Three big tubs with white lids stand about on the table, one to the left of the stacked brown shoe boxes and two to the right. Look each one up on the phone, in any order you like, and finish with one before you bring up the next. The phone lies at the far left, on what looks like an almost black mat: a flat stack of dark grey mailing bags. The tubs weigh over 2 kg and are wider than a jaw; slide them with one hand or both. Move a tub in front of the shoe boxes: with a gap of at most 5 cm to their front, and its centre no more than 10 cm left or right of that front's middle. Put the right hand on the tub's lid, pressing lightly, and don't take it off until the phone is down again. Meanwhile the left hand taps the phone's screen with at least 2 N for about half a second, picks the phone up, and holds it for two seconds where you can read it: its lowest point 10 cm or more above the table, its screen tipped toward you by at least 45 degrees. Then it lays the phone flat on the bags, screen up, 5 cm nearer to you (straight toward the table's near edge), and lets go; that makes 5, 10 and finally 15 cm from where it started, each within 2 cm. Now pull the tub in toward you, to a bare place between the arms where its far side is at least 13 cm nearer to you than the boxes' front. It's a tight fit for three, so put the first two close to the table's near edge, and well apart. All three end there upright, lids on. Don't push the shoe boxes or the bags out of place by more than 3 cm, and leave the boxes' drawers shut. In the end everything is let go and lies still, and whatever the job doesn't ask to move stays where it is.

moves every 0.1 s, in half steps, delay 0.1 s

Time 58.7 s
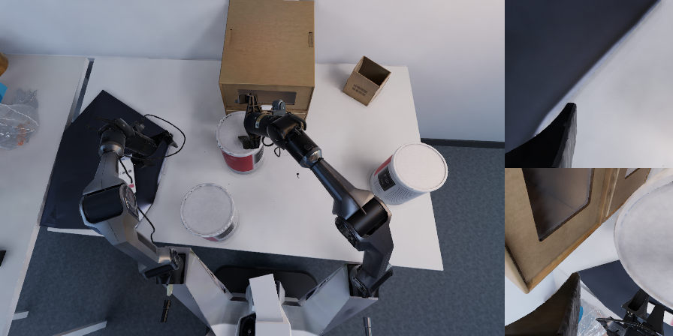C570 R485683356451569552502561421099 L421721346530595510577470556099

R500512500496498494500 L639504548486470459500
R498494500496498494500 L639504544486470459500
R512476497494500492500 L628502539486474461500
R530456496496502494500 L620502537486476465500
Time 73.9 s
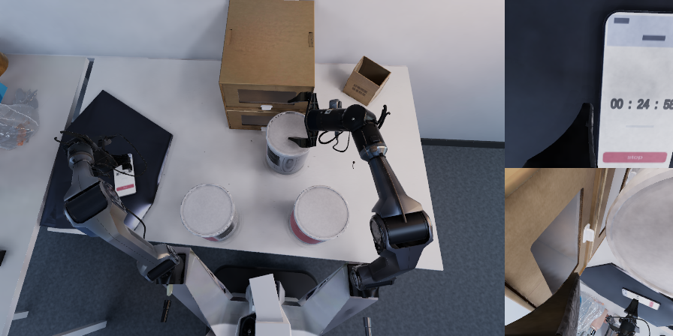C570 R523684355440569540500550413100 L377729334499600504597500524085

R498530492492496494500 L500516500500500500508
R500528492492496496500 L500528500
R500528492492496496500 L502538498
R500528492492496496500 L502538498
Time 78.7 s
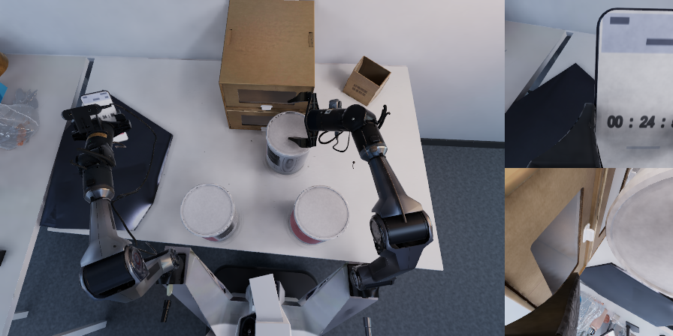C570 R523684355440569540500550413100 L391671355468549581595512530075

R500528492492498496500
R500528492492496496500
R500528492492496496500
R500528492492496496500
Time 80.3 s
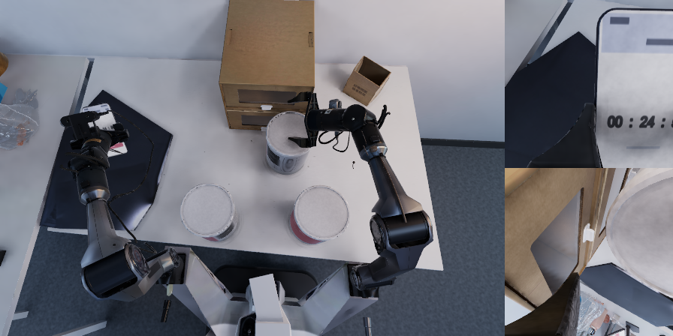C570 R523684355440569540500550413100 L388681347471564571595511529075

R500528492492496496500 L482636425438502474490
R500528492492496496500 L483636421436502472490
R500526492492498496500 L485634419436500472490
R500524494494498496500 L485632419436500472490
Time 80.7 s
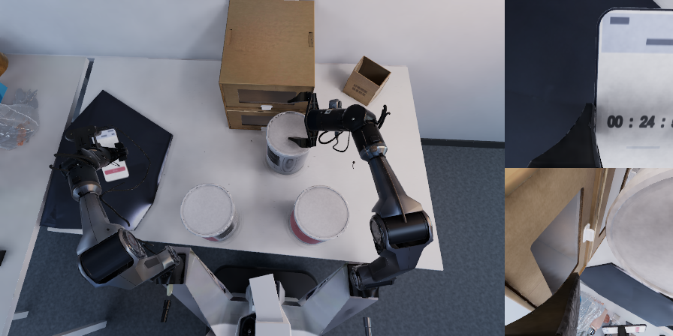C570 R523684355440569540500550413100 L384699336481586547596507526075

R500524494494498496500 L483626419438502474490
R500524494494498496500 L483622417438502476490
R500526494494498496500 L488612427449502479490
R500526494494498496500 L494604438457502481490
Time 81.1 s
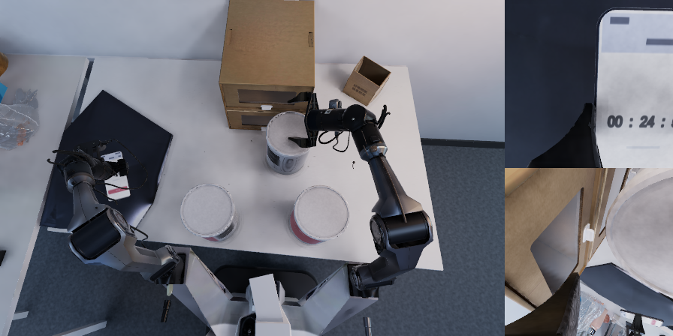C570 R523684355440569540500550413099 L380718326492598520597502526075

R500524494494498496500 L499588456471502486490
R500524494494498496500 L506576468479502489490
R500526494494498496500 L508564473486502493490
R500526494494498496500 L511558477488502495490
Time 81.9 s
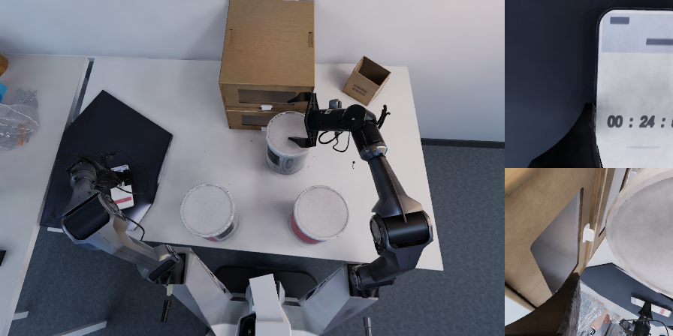C570 R523684355440569540500550413099 L378733322496600509597501526079

R500526494494498496500 L515520477488502493517
R500526494494498496500 L515522477488502493500
R500524494494498496500 L515520477490502493500
R500524494494498496500 L513516481492502494500
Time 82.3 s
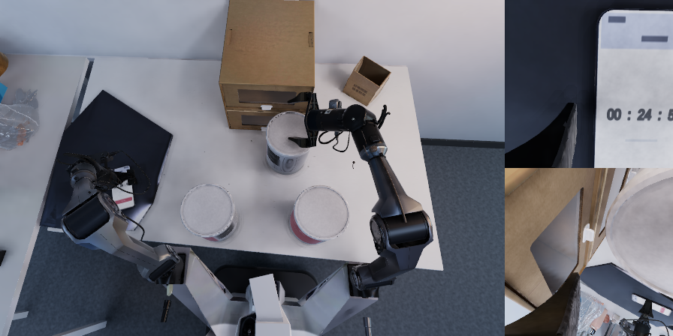C570 R523684355440569540500550413099 L378734321497600508597501525099

R500526494494498496500 L509510487494500496500
R500524494494498496500 L506494494
R500524494494498496500 L502478498
R500524494494498496500 L500452500
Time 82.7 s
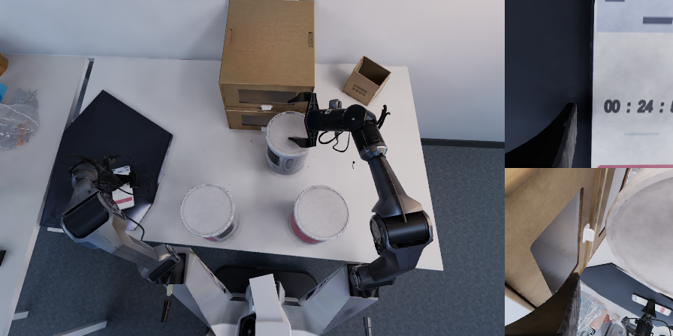C570 R523684355440569540500550413099 L380735319499600504597500524099

R500524494494498496500 L496426504
R500526494494498496500 L494410506
R500524494494498496500 L498406502
R500524494494498496500 L498434500
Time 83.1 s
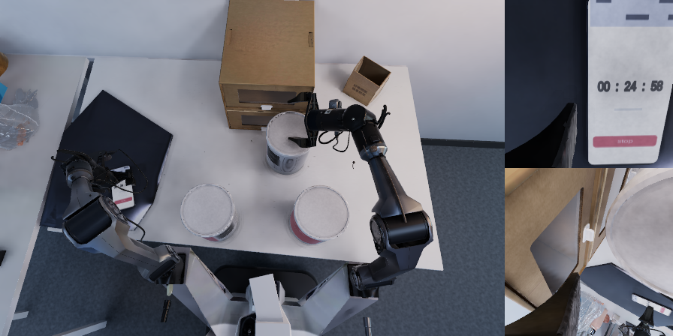C570 R523684355440569540500550413099 L380726319500600503597499523099

R500526494494498496500 L496462500
R500526494494498496500 L494480502
R500524494494498496500 L494484504
R500526494494498496500 L492484506
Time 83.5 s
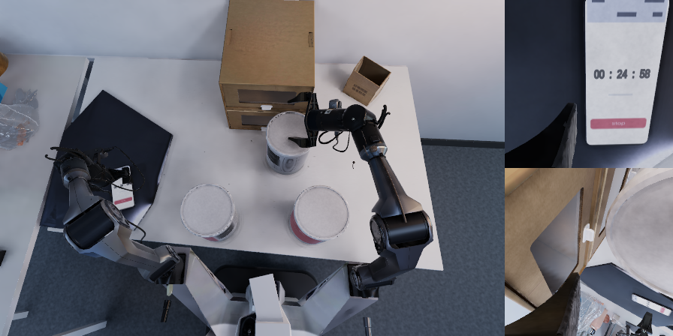C570 R523684355440569540500550413099 L381721318500600503597499523099

R500524494494498496500 L492484506504498504500
R500524494494498496500 L494488504
R500526494494498496500 L496492502
R500524494494498496500
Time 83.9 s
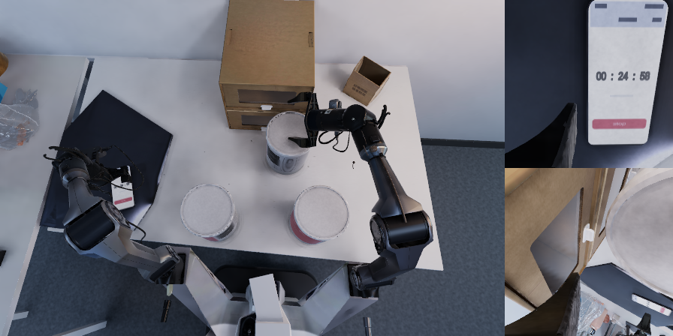C570 R523684355440569540500550413099 L380719319499600504597500524099

R500524494494498496500
R500526494494498496500
R500524494494498496500
R500506496494498496500 L498484502504500504500
R498488498494496496500 L496466504508500508500
R512466497496500494500 L496440504517500513500
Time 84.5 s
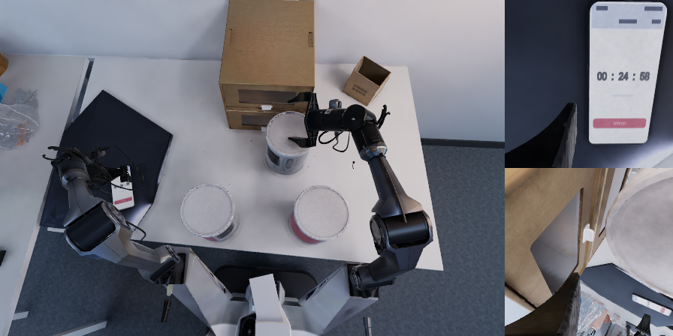C570 R523684355440570540500549413099 L380718319498600505597501524099

R528444496500502494500 L496422504521500517500
R558436491508506492500 L498412502523500519500
R584432491516508491500 L500410500523500519500
R603458488517506489500 L504410498521500519500
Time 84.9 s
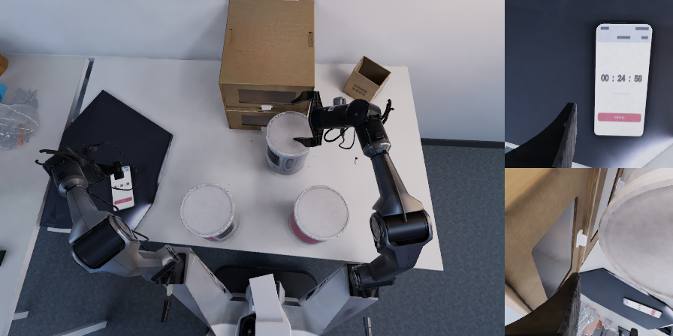C570 R528682354444574537503547412099 L379705319488598517597508525099

R611488483515502487500 L506412494521500519500
R599536486505496490500 L504442498515500511500
R584562491500492494500 L502474500508500506500
R558582499494486500500 L500496500
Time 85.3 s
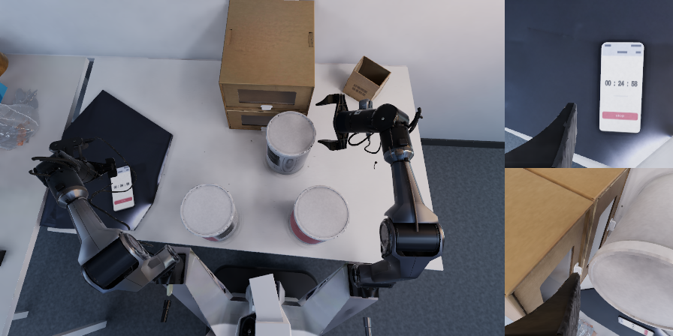C570 R546685352451577540506549413099 L380692319479594527596514526099

R540598506492484504500
R519602511492482508500
R503598516495480512500 L500504502
R487584523499480512500 L500504502
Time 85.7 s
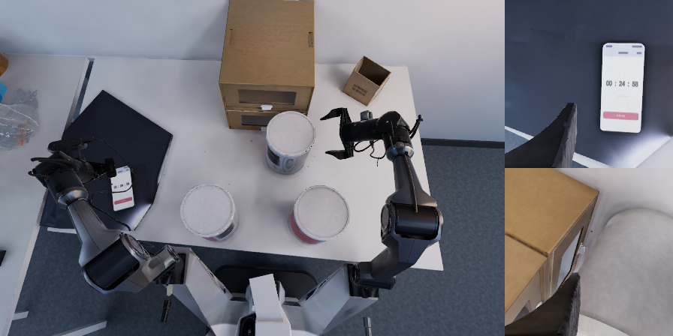C570 R552705351446579528515542411099 L380691318479594528595514527099

R476572527501480514500
R468554528505484512500
R462540530509484512500
R460518530511488509500
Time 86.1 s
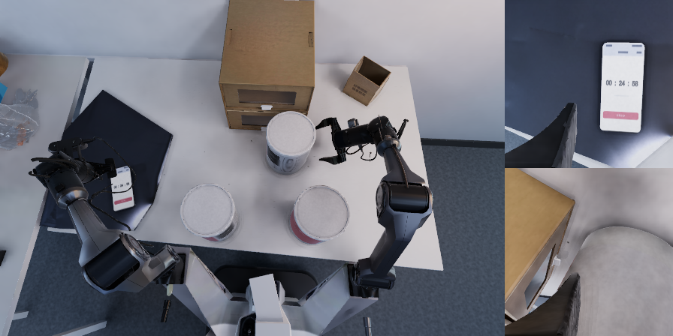C570 R548722352438577517523539411099 L380692318479594527595514527099

R462506530513490509500
R465492522510494507500
R467482518510498505500
R469476512508500504500
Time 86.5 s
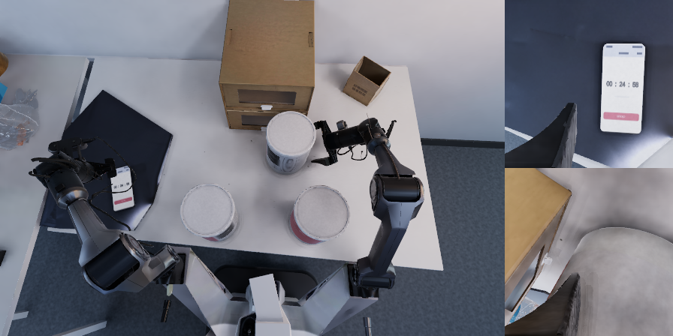C570 R542728352434574513528540413099 L380692318479594528595514527099

R466474508508500504500
R462474498506496504500
R451474487502492504500
R432472472502484504500
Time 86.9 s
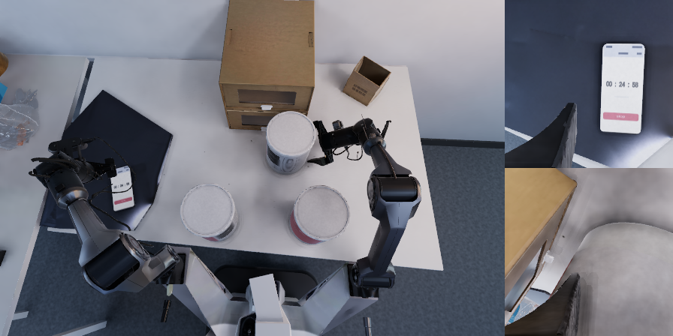C570 R539728353434574514528541413099 L380692318479594528595514527099

R413472457500476504500
R396472438498466504500
R387472423496460504500
R389472410496458504500
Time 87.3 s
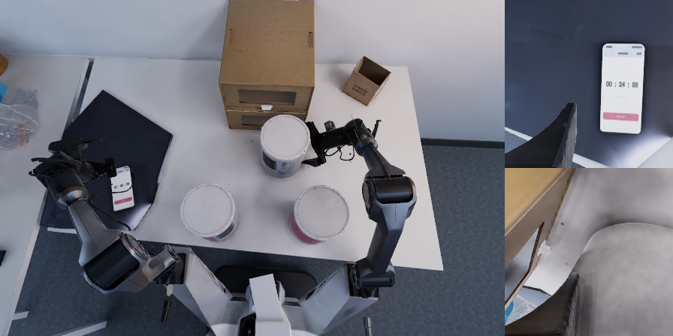C570 R532728350435575511532541415100 L380692318479594528595514527099

R392472406494458504500
R400474404494458502500
R408474403496460502500
R418474403494464502500
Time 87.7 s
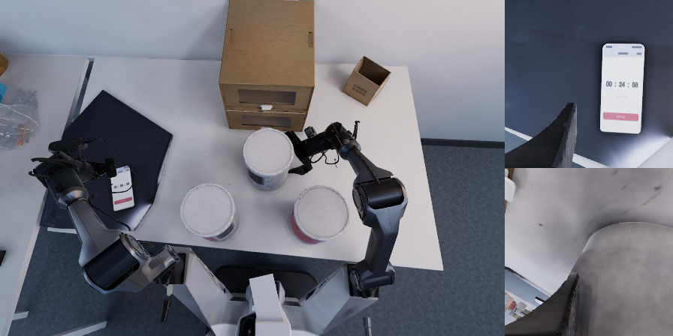C570 R518728340435576500546539421100 L380692318479594528595514527099

R426476406494466502500
R443476419496470502500
R456476434496474502500
R480474463498482502500
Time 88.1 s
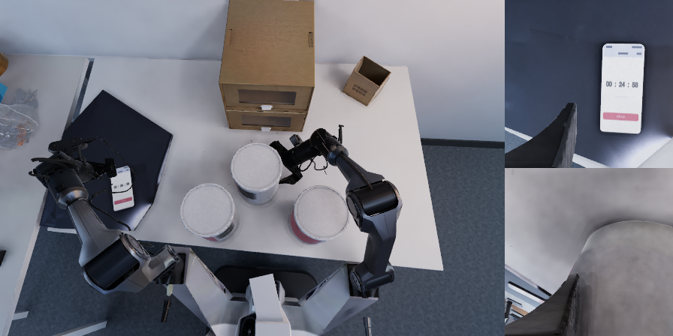C570 R509728330437577491556537426100 L380692318479594528595514527099

R497472488500488504500
R519464515502492504500
R538456540506494502500
R549432545512502501500
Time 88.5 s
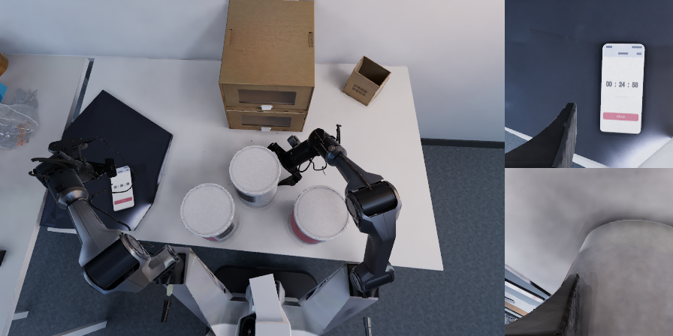C570 R509727329437577487559537428100 L380692318479594528595514527099

R555416551518512501500
R552390537524518503500
R550364527530522502500
R549350515532524502500
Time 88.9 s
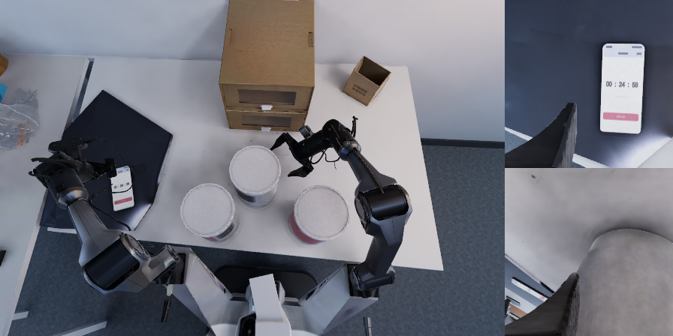C570 R518717335438578497557542429100 L380692318479594528595514527099

R554350507532528502500
R558352501534530504500
R560352496536530504500
R542394500526522502500
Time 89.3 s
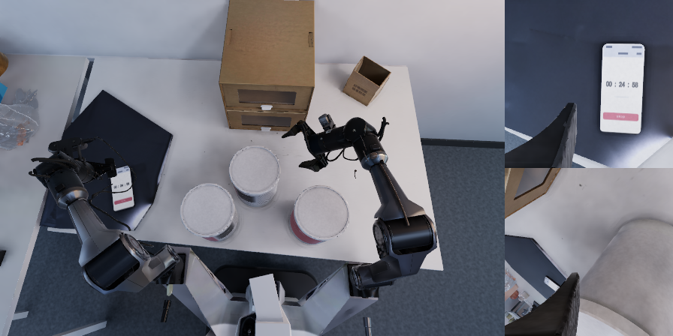C570 R526695336438577518547554430100 L380692318479594528595514527099

R522436503516514501500
R508468506508508502500
R506476506506506502500
R504474506506506504500
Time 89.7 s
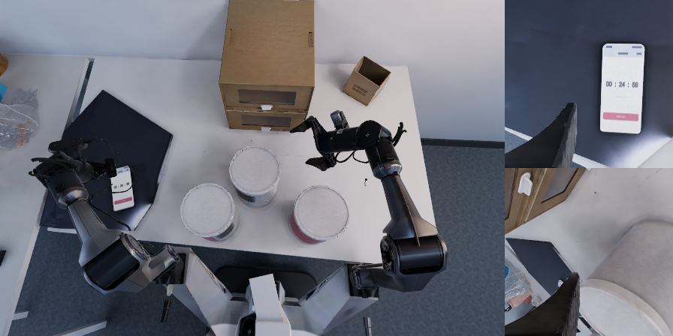C570 R530688335440575526544558431100 L380692318479594528595514527099

R504474506506506504500
R504478506506504502500
R502484506506502502500
R500488506
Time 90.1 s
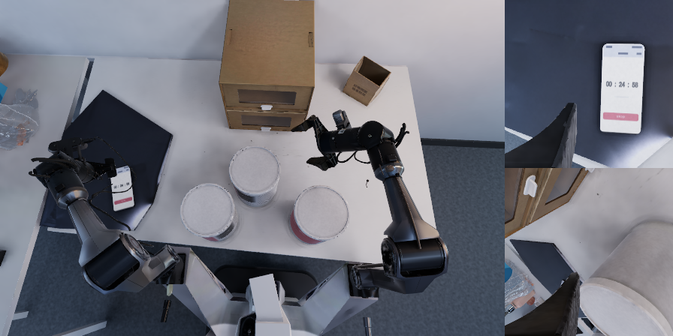C570 R530686335440575528542559431100 L380692318479594528595514527099

R498490504
R498492504
R498494502
hold
